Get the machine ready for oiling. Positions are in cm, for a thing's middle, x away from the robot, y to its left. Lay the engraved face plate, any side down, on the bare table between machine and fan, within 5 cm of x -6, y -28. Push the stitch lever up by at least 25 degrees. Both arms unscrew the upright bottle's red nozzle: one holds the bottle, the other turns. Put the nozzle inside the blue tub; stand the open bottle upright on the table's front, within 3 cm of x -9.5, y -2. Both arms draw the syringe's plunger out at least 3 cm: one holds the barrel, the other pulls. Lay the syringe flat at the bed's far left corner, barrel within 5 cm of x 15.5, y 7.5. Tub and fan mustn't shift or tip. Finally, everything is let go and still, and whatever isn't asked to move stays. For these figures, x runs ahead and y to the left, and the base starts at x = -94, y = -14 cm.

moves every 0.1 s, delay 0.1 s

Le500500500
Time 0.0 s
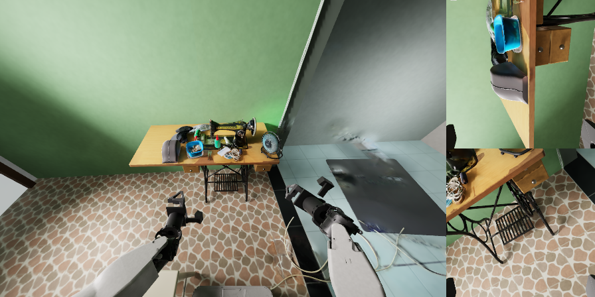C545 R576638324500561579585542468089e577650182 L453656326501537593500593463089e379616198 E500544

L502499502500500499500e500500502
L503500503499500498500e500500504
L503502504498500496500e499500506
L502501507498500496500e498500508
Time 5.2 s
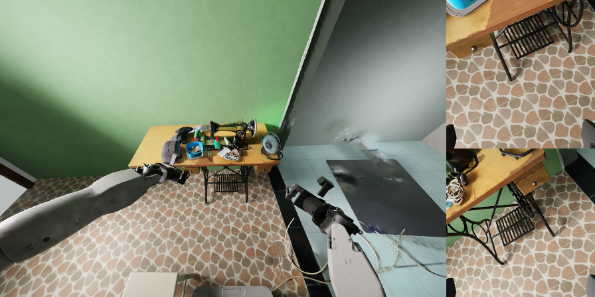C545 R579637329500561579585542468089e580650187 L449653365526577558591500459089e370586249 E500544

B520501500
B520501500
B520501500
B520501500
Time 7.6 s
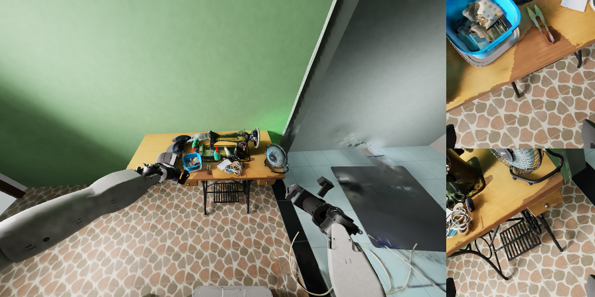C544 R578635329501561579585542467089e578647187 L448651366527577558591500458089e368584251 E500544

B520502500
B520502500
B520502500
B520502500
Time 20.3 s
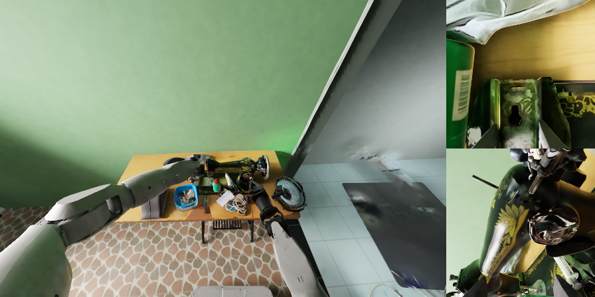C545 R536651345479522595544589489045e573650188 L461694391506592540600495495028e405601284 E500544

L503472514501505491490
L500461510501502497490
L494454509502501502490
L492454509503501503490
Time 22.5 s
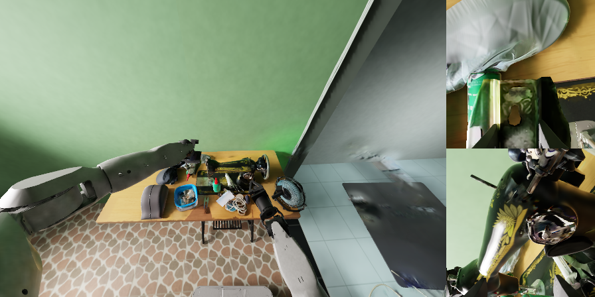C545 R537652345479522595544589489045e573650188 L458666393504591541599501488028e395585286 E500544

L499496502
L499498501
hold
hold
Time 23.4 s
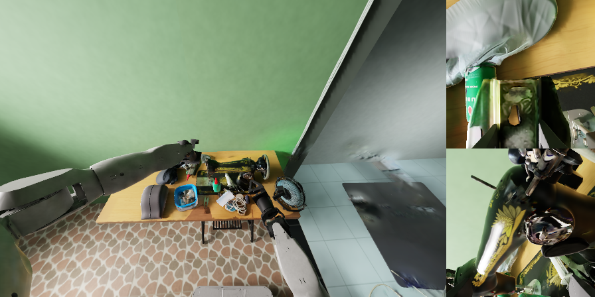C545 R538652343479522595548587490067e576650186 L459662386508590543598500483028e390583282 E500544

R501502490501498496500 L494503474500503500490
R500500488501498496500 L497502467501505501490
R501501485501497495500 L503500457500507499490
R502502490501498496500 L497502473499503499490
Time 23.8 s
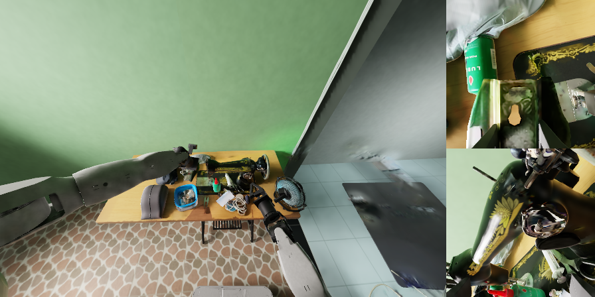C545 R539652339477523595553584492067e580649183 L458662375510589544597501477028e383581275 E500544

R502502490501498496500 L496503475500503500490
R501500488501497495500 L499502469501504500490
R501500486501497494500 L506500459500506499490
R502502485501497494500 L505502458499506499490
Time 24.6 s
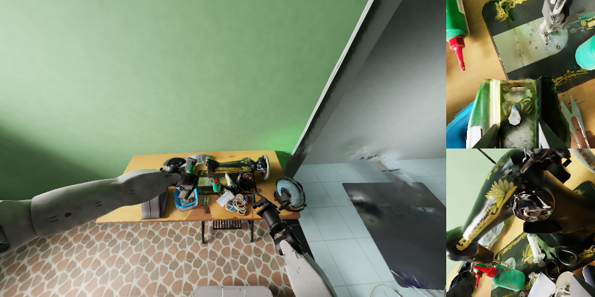C545 R540654330475524594565576498067e590645176 L460661351516588544593501464028e372579261 E500544

R501500487501497495500 L514506470499504500490
R502501486501497494500 L518502469500505499490
R502502485501497494500 L523504474499504499490
R502503484501496494500 L528506479499503500490
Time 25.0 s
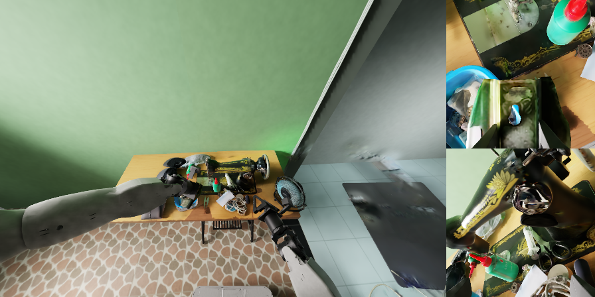C545 R541655326473525593570571501067e594643174 L466662341518588543591501459028e372581259 E500544

R501501485501497495500 L528506483
R501502486501497495500 L538506486499503498490e514519510
R501501486501497495500 L540507490e518522514
R502501485501497494500 L542509492
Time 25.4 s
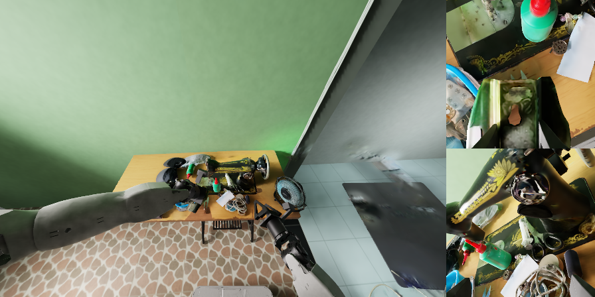C545 R542655321471526592575566505067e599640170 L476663338518588544591502458028e375585262 E500544

R501500490501498496500 L529509492
R500501491501498497500 L529506494
R500500490501497496500 L532505497
R501501487501496494500 L539507497
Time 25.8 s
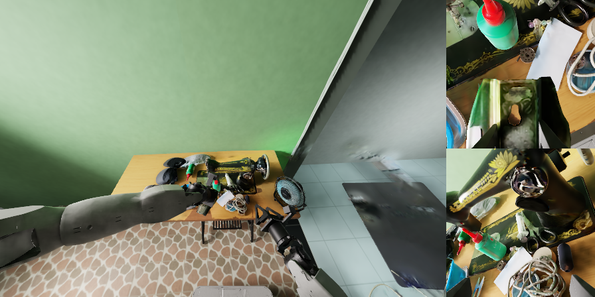C545 R542656317470527591579561508067e603638168 L486665337517588544591503458028e382591268 E500544

R501501490501498496500 L534505495
R501501491501498497500 L534505494
R500501490502497496500 L533506495
R500501488502496494500 L538508497
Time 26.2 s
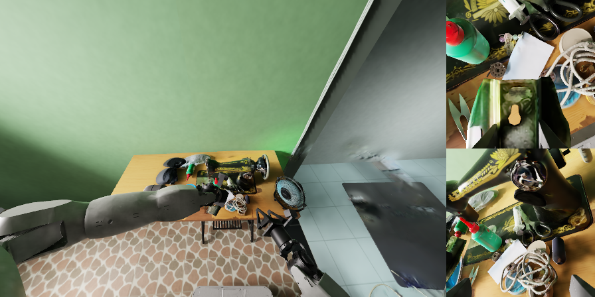C545 R543657314468528591582555512067e607635167 L498667337517588544591503458028e390596274 E500544

R501501492501498496500 L533505494
R501500493501498497500 L533505493
R500500492502497496500 L532506496
R501501490502497494500 L537508497
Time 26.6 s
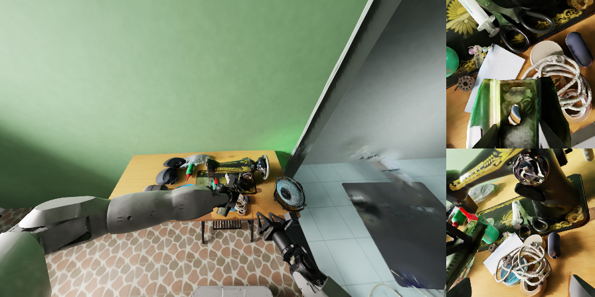C545 R544657311467529590585550516067e611633166 L509668337517588544591503458028e399601279 E500544

R501501493501498496500 L533505493e524506516
R500500494501498497500 L533504492e524489527
R500500494502497496500 L533505495
R501501492502496494500 L539499505501499500490
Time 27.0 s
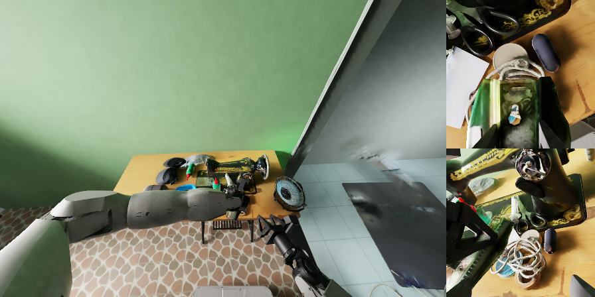C545 R544658309466530589588544519067e614631165 L521673332518590540591501458028e408600287 E500544

R500501494501497496500 L534492506e530480531
R500501494502497496500 L534494502e531482528
R499501494502497495500 L537500501
R500502493502496495500 L538508497
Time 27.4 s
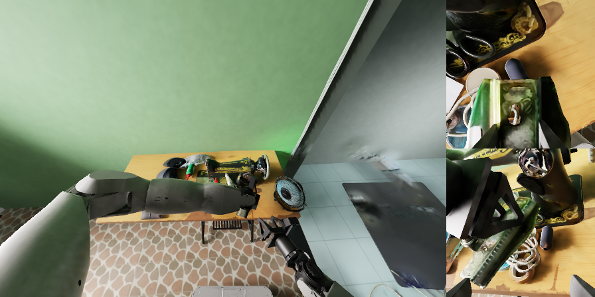C545 R545659307464530588590537524067e618629165 L533672335518589543591501460028e420594298 E500544

R501501496502497497500 L532501497
R501501495502497496500 L530504500500501499490
R501502494503496494500 L529514501499499500490
R500503494502496494500 L526517501e532506507
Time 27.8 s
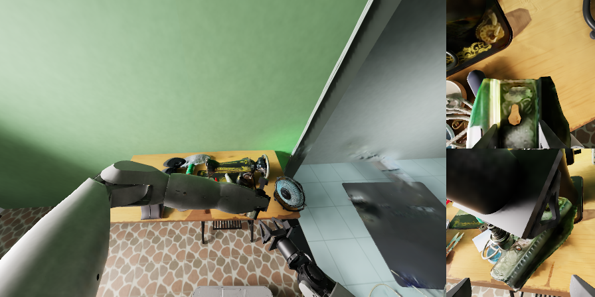C545 R545660305463530588591530528067e622627166 L544674337518588544592501460028e432593303 E500544

R501503494502496494500 L525523498498498501490
R501504494502496493500 L522530498497497501490
R501504494502496494500 L516530501497497501490e520530488
R501504494502496494500 L511528499497498500490e513534483
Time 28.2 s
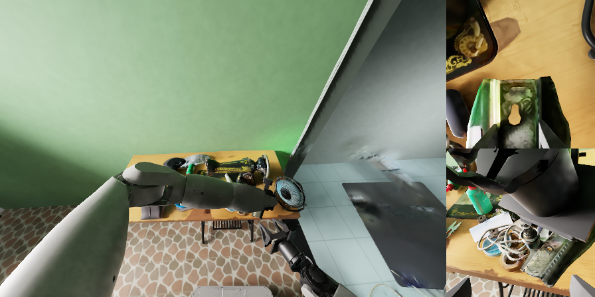C545 R546661304461531587592521534067e626625167 L552683339515589543593502464028e441597303 E500544

R501504494502495494500 L509526496497499500490
R500504494502496494500 L504527496497499501490
R501503496501498497500e503497499 L504517495e505522486
R500502496501498497500 L506509498e503523484
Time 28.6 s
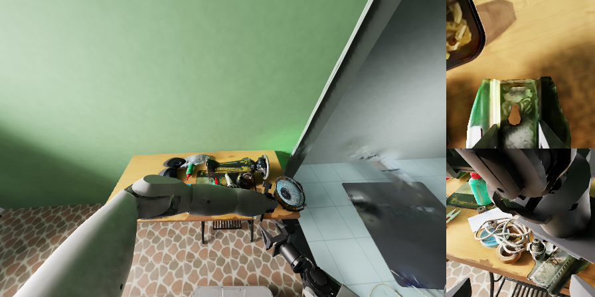C545 R546662302459532586591513539067e629623168 L553691339513590541594502465028e444606299 E500544

R500502496501497496500 L503510498
R500502496501497496500 L498519493498499501490
R500502496501497497500 L499515495e503516488
R499502496501498497500 L501511497e503517487
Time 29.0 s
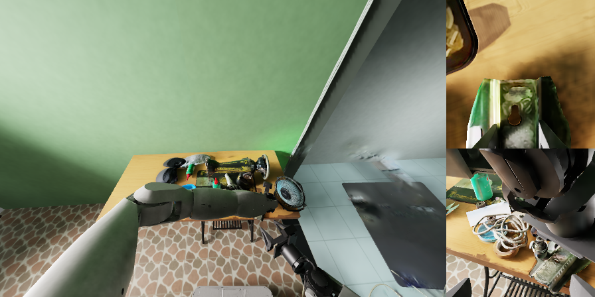C545 R547663301458532585591508541067e631622168 L553693340513590541594502467028e445611295 E500544

R499502497 L502508496
R500503496501497496500 L501508493
R501504494502495494500 L500505496
R502504494502496494500 L500504496
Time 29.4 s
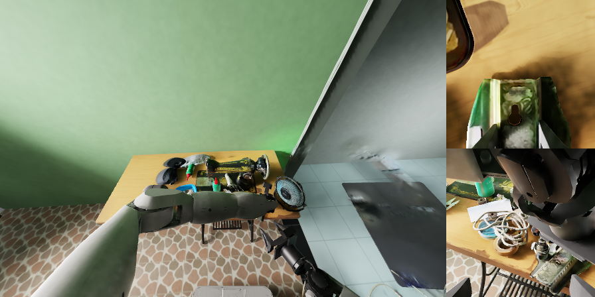C545 R547663300457533584589502545067e633621169 L554694340514590541594500467028e445615292 E500544

R501502496501498497500 L500504497e501508493
R498501497 L500503497e501508493
R498501498 L501504496
L500502497
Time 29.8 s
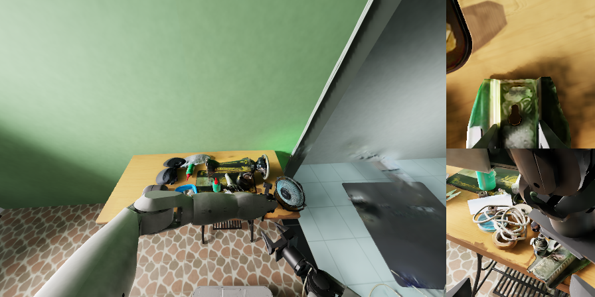C545 R547664299456534583589500546067e634619169 L554694340514590541594501466028e446616291 E500544

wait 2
L500501499499500500514
L501501499499500500512
L500500499500500500511
L500499501
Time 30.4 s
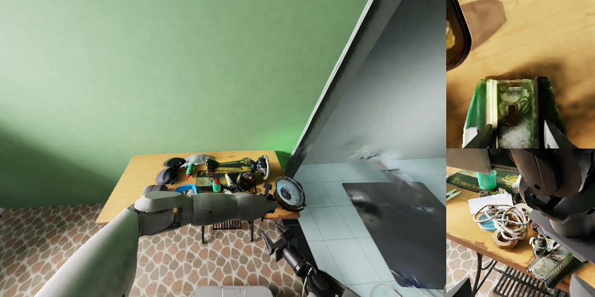C545 R547664299456534583589500547067e634619169 L554695339514590541594501466038e446616291 E500544

hold
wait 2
L503493503
L505487506
L504475503
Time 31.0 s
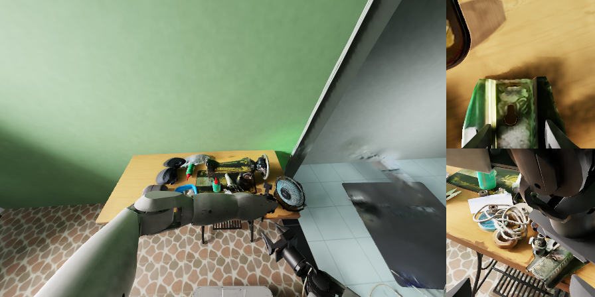C545 R547664299456534583589500547067e634619169 L554694338513591539594501466038e446611295 E500544

L503461504
L502458506e499447535
L493454507504504499500e485458523
L485454506505507498500e471472511
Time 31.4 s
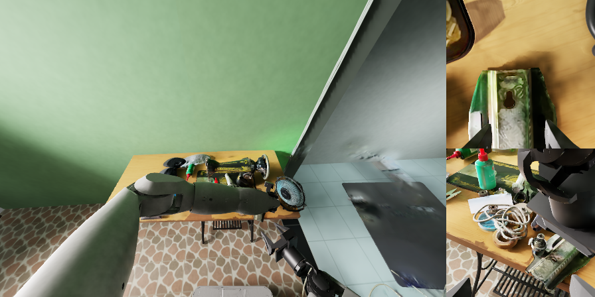C545 R547664299456534583589500547067e634619169 L555684337515591539593501464038e444601301 E500544

L482467504504505498500
L473479503503504499500
L472479497503506499500
L479475497503507499500e466501489
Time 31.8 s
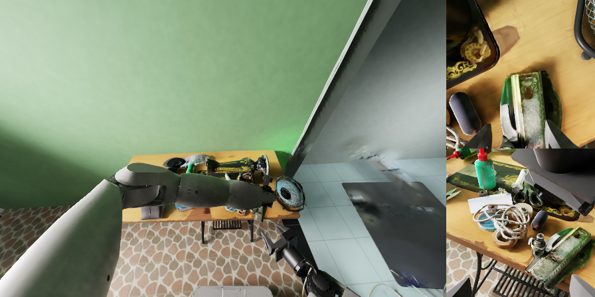C545 R547664299456534583589500547067e634619169 L548674336521589541590500456038e433595303 E500544

L476473504504505499500e464504485
L473474503504505498500
L472488493501505500500
R488502508502502501500 L471486500502504499500e467499484
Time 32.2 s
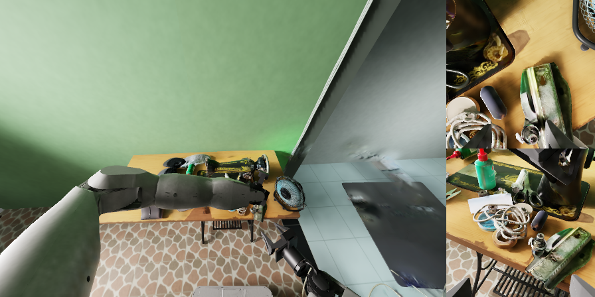C545 R547664299456534583589500547067e632621169 L538665335525587542586500448038e420593298 E500544

R476504517503505501500 L469481506503504499500e464502480
R473503520503506502500 L473483503502503498500
R474498525504506503500 L465496500501502500500
R472501524504506502500 L464497501501503500500
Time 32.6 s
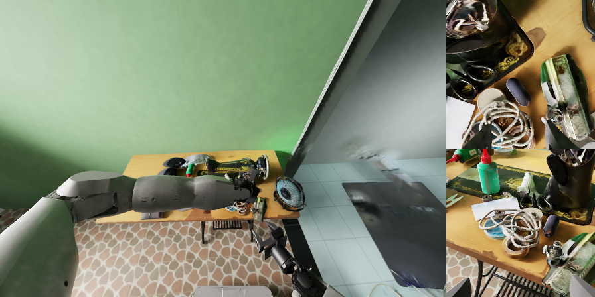C545 R537667303460530586591500542067e623629171 L529658337529585544583501444038e408592292 E500544

R478503523504505501500 L468493504e470502477
R475501522504505502500 L465494508502501500500e470505473
R473502521504505502500 L463496507
R475503521503506502500 L463504498499501500500
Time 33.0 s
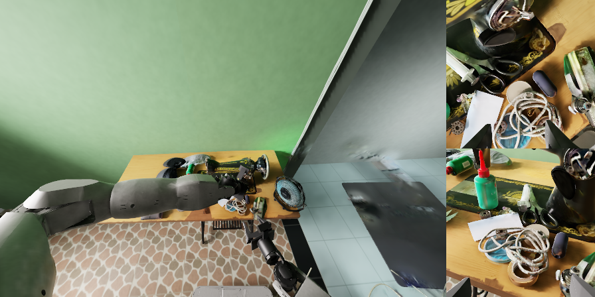C545 R528670311467527590594498535067e610638175 L517655339532583545581501441038e397591284 E500544

R473500522504506502500 L462501503500501500500
R473500523505506502500 L462496507e472494474
R474502522504505502500 L465496506501501500500e475496474
R473501522503505502500 L462497507502500499500
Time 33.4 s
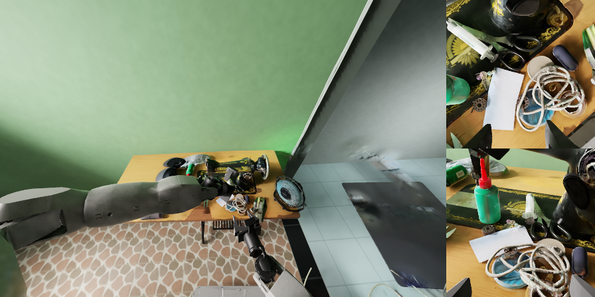C545 R518672318473522594596499528067e598644180 L503654342533583545580501440038e387588276 E500544

R484499515503504502500e486509517 L476503499e484493485
R482499516503504502500 L473500501500500500500
R490499512502502500500e497505517 L484498503e490494490
R497501508e506503516 L493497503e495497496
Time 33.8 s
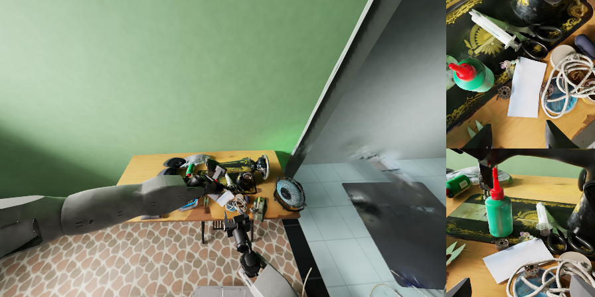C545 R510673322477519595597499524067e591648186 L494656340535583543578499438038e381586270 E500544

R494497510502502501500 L487498503501501500500
R496499508e503503515 L491497503e494496494
R487503514502502501500 L477497505
R489499512e496504519 L481498504e491494490
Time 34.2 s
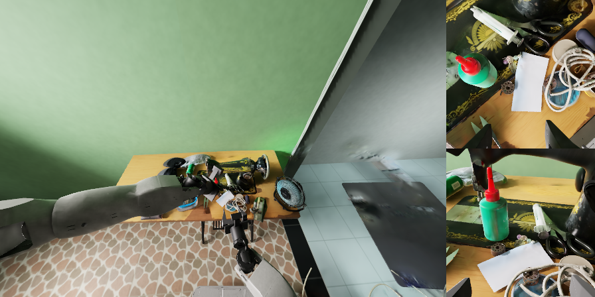C545 R507673324478517596597500522067e590649191 L491655340536583543577499437038e378584267 E500544

R486501518502503500500 L474496506501500500500
R492498514502502500500e495504519 L482497505e491494490
R489501514502502501500 L481496504501501500500
R485502519 L472496506
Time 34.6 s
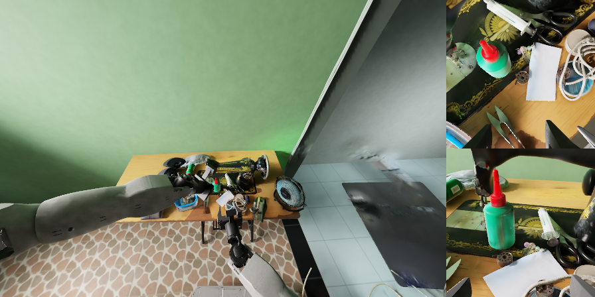C545 R503674329480515597598500520067e586651198 L483655341537582543577500436038e373581262 E500544

R485508525501502500500 L465496506502501500500
R484503525 L463496508
R489497518 L476496506
R493499514 L483496504501500500500
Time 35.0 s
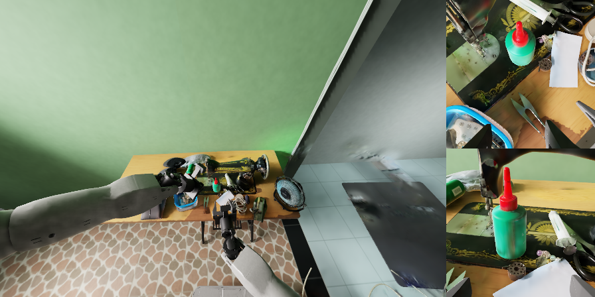C545 R498677337482515597598500518067e580652204 L470655343536582544577501436038e369577256 E500544

R495502513 L486496504501502499500
R496504513 L484496504
R495500513 L483497506
R495498511 L487497505e496500491
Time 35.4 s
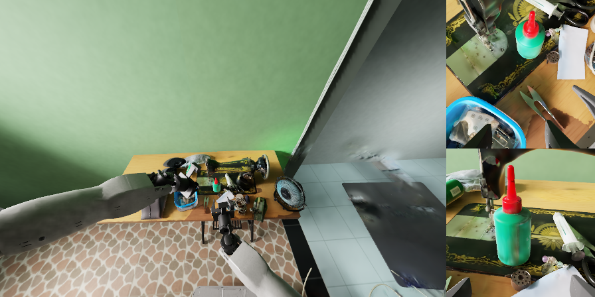C545 R496679340482515597598499518067e577653207 L466654343538582543575500434038e367575253 E500544

R496499509 L491497503e497501492
R496500508 L492499501
R497500508 L491503498500501500500
R497499509 L491500501
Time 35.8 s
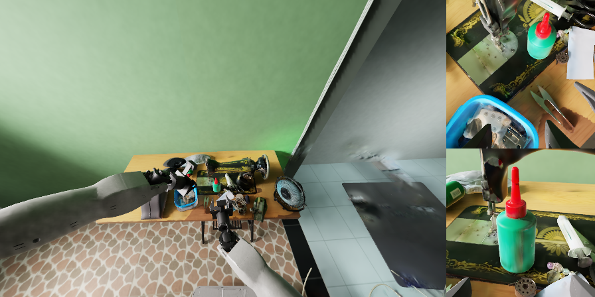C545 R495680342482515597598499518067e576653209 L463653344538581544575500433038e366575251 E500544

R497498507 L492498503
R498498505 L495498503
R499497503 L499498502
R500498502 L500498501
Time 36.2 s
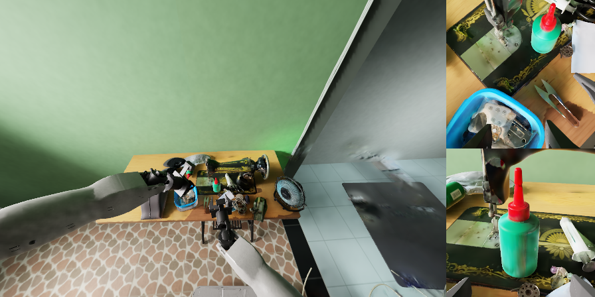C545 R494680344482515597598499518067e575653211 L461653344538581544575501434038e365574250 E500544

R500498502 L500498501
R500498502
R500498502
R500498502
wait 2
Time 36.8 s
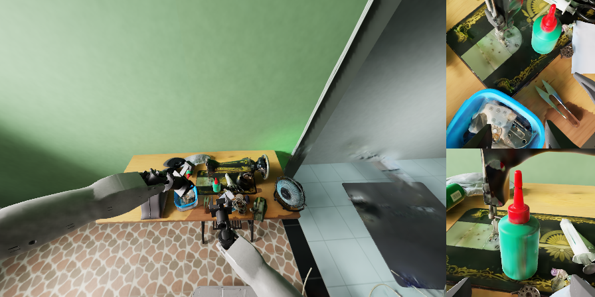C545 R494680344482514597598499518067e574653212 L461653345538581544575501434038e365574250 E500544

hold
R497502510 L501500499500504500505
R495504521 L502501498500508500505
R493504528 L501500500500510500500
R494500531 L499499502500509500500
R496501526 L500498502501509501500
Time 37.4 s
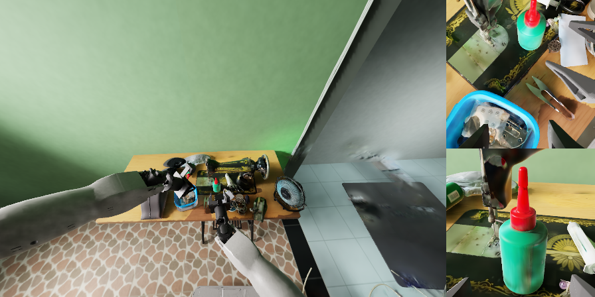C545 R491682354482514597598499518067e570653218 L462654343545582537564500423042e365573250 E500544

R496503520 L501498501501510501500
R498503515 L502499500500510500500
R498504512 L502499502500509500500
R499502511 L502499501501509500500e502504502
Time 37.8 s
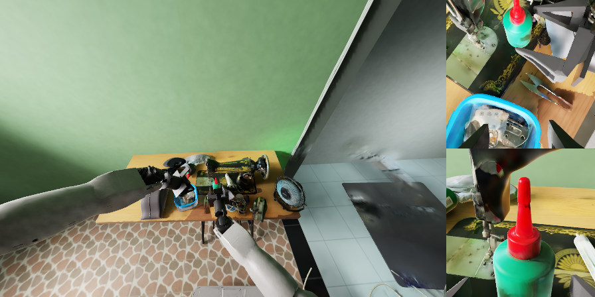C545 R490683360482514597598499518067e567652224 L462654342549582530552500415042e365573251 E500544

R499502511 L504499500501510500500e502505502
R499501510 L504501499500510500500
R499501508 L503505496499510501500
R499501505 L504501499500510501500
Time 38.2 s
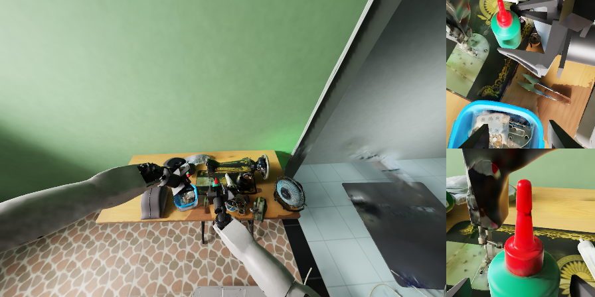C545 R489684363482514597598499518067e566652226 L463655341552582523541500409042e366573252 E500544

R500501504 L505497502501510500500
R501501502500501500460 L505496503501510500500
R501500501500501500460 L504498502501510500500
R501500500500500500460 L504499500500510500500e504506505
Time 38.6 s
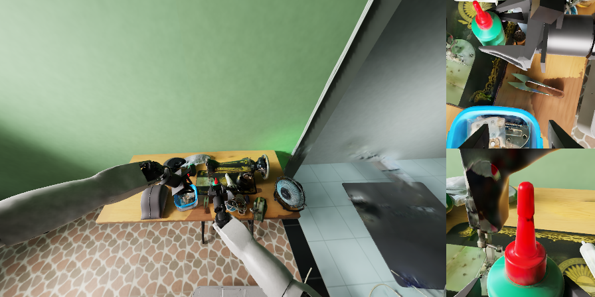C545 R489684364482514597598499518043e565652227 L464654340555582516527500404042e367573254 E500544

R501501500500500500460 L504500500500510500500e504507505
R501501500500501500460 L505501500500510500500
R501501500500500500460 L504506495499510500500
R501494496e507500500 L503501500500506500500
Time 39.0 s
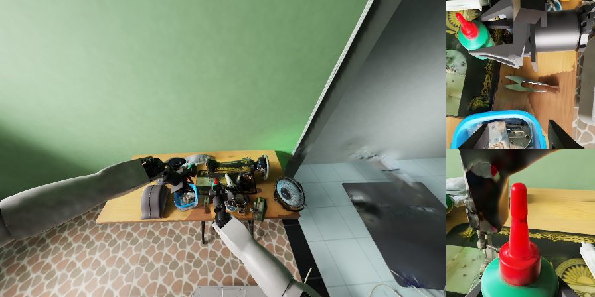C545 R489684364482514597598500518042e565652227 L464655339556583507513499401042e368574256 E500544

R501487492 L502498503
R503481491501498500490 L502497503
R501484490501495500490 L502498502
R502490489500495499490 L502498502
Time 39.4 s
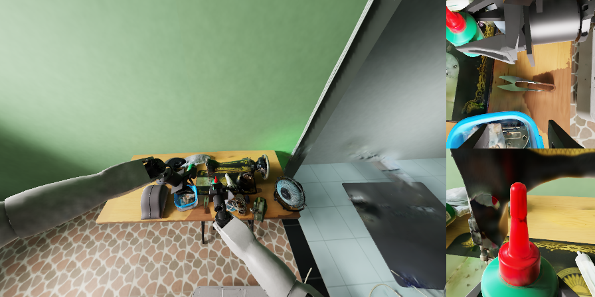C545 R490676362479513597598500521042e569652226 L465655339556583506511499401042e368575257 E500544

R503493490500496499490 L502498502
R502493492500496500490 L501499501e501505498
R500493494500496500490 Le500505498
R501494494500496500490 L500502499
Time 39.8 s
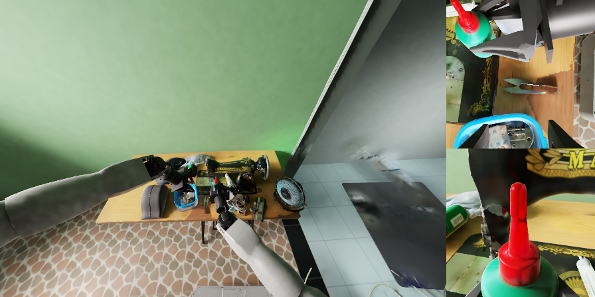C545 R490674359475513596597500525042e573652225 L465652342557582508511502401042e369575257 E500544

R501494494500496500490 L499506495
R501495494500496499490
R501496495 L500497503
R501498497 L500498501
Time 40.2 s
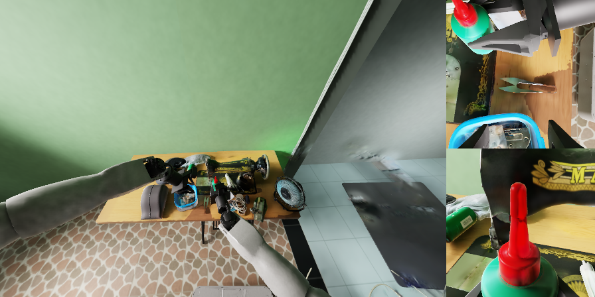C545 R490672358471514595595500530042e576652224 L465654340556582507511500401042e369576256 E500544

R500500497
R500501498
R500501498
hold
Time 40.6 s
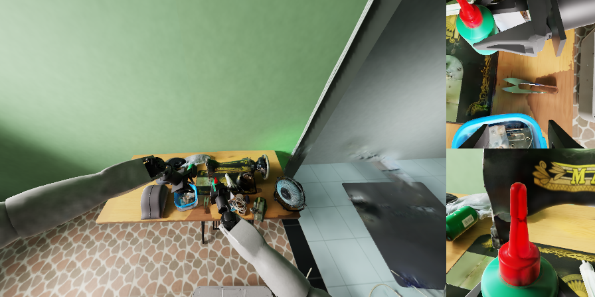C545 R490672357470514594595500530042e577652223 L465654340556582506511500401042e369576257 E500544

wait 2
R499501486500494500490 L506501498500507500500
R498502472500488500490 L512503495500515499500
R501506463500486499490 L517502496501519499500
R504509463500487499490 L519501496501519499500
